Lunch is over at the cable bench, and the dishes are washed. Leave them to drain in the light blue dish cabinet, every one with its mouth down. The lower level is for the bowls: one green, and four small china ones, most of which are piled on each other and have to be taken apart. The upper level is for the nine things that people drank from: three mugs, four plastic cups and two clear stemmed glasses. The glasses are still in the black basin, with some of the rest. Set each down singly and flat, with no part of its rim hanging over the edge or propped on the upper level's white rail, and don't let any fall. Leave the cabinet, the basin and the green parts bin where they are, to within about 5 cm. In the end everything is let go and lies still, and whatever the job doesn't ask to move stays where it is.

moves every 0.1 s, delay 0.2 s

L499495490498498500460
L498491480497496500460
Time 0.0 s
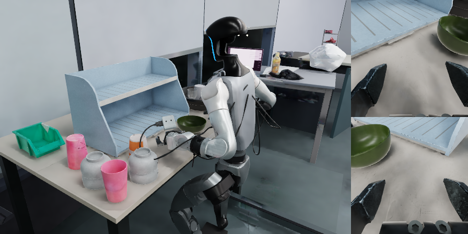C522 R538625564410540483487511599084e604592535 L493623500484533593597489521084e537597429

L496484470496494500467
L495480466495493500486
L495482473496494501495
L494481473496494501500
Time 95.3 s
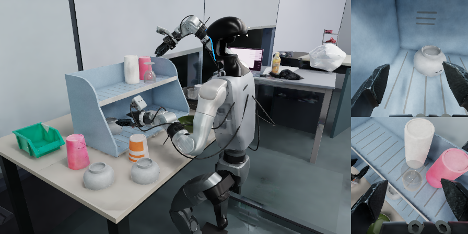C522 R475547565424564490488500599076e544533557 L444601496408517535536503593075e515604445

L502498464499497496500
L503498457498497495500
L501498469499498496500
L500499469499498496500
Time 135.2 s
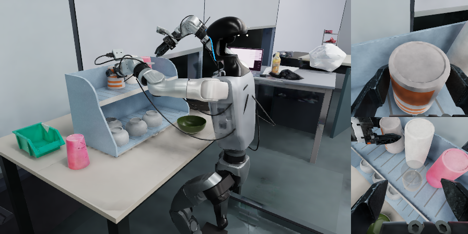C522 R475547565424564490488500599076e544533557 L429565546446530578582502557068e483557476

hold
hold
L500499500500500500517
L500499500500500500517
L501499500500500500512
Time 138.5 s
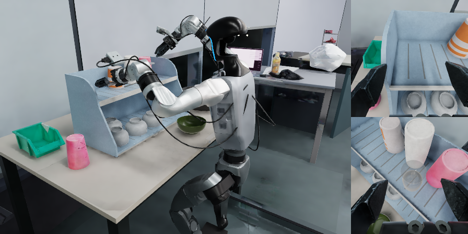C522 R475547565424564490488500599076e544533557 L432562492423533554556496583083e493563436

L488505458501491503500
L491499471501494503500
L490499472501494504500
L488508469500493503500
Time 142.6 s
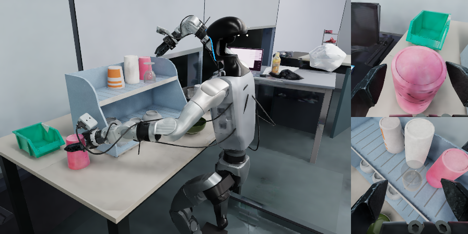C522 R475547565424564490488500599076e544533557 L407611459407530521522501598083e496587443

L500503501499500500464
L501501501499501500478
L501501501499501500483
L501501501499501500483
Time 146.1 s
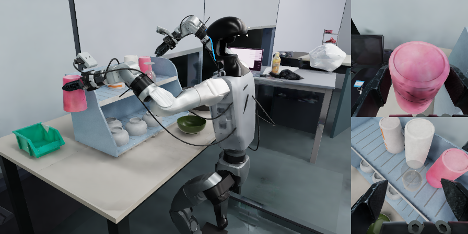C522 R475547565424564490488500599076e544533557 L412552465407525525527503596065e490560440

L513472519496501495490
L511476525495501495490
L508486530496501495490
L506495532496500495490
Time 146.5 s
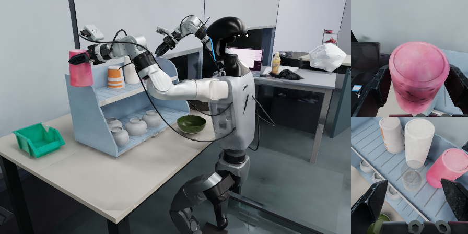C522 R475547565424564490488500599076e544533557 L417536472408525529531502595065e488550446

L505498534496501496490
L504499538497502498490
L502504539498501498490
L502507542498502498490
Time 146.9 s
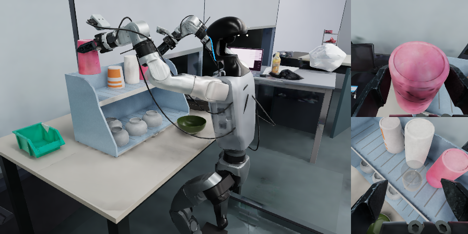C522 R475547565424564490488500599076e544533557 L420530484409528532534502594065e486543455

L500510541500503499490
L498513540
L496517541500503500490
L495521539500503500490
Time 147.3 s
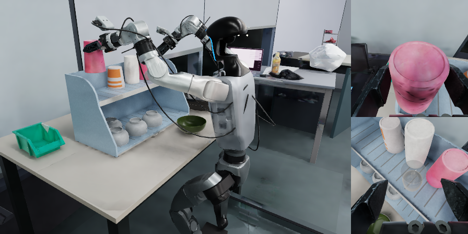C522 R475547565424564490488500599076e544533557 L420534499411530533536503593065e485544464

L491526533499502500490
L490530531499502501490
L489530528499502502490
L489528526499502502490
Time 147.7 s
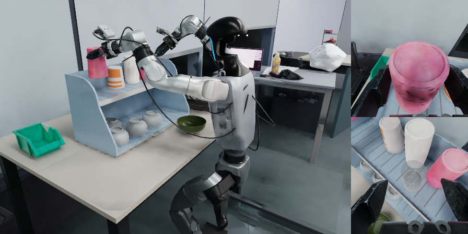C522 R475547565424564490488500599076e544533557 L418541509413531537539501592065e484549469

L491522523499502502490
L494516516
L496514512
L497514511
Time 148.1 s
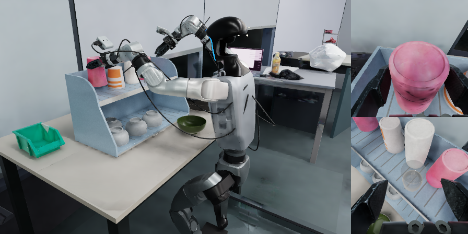C522 R475547565424564490488500599076e544533557 L414552517413531539541500591065e483555473

L498513512498502502490
L498511511498502502490
L499508510
L500508508
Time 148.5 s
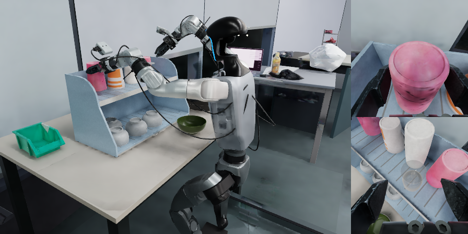C522 R475547565424564490488500599076e544533557 L413556519413531539541500591065e483557474

L501508506
L502507506
L503505507
L503503507
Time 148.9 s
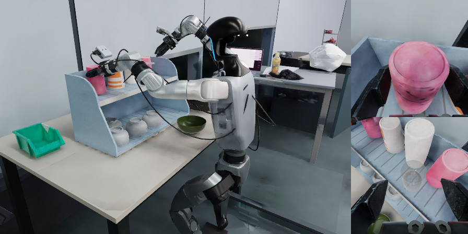C522 R475547565424564490488500599076e544533557 L412560519414532539541501591065e483559474

L503502507
L503502506
L503502506
L503502506
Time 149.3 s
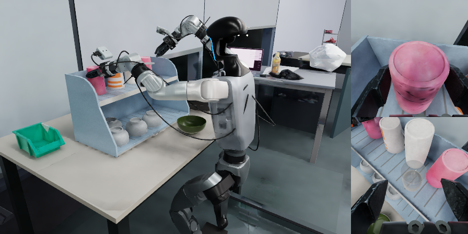C522 R475547565424564490488500599076e544533557 L412561519413530539541501591065e483560473

L502502506
L502502505
L502502504
L501502502
L501502501
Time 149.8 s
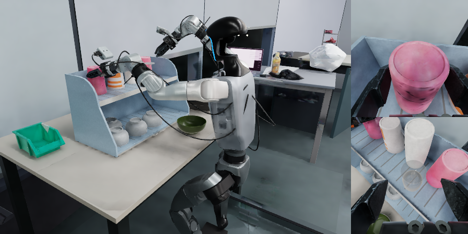C522 R475547565424564490488500599076e544533557 L412561520413530539542502591065e483560474

L501502501
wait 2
L500500500
L500499500
L500500499500500500520
L500500499500500500520
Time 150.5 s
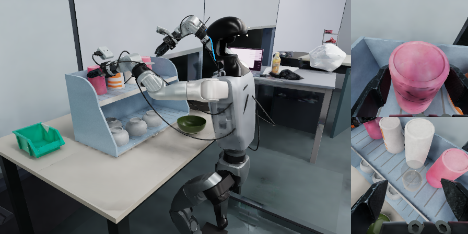C522 R475547565424564490488500599076e544533557 L413560521413530540542502591065e483560474

L499498499501499501514
L499494499
L498494499
L498494498
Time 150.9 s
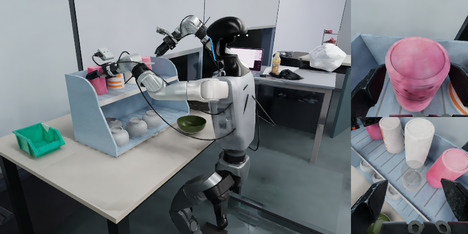C522 R475547565424564490488500599076e544533557 L413562521414532540543503590083e483561474

L499496499
R501501506500504503508 L504494496
R501502511500509506508 L509491494
R502503511498511508500 L515490494
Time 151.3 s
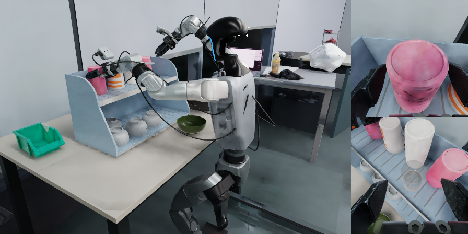C522 R475547565423563491489500599077e545533558 L413561521413530539542503591083e483561474

R501500509498511509500 L517490494
R505499513498513511500 L519489492
R508499516499514511500 L520488491
R515499519499514511500 L518489492
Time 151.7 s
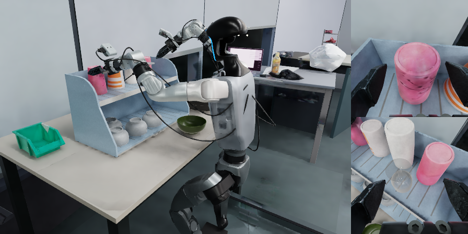C522 R476551573418556506508501600083e550540564 L418556518413529539541503591083e482561471

R518497521500513510500 L516491493
R520498522500512509500 L513494494
R522500521500510507500 L508498496
R524502522500509505500 L503502498
